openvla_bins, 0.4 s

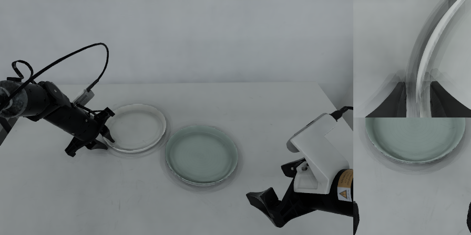R 168 118 410, -37 18 91, 81 -42 41, 87. L -188 67 636, 32 46 83, 67 -73 15, 17. Camera 510, 0 -71 -70

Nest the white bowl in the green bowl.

128 128 128 128 128 128 254 128 128 128 129 128 128 0
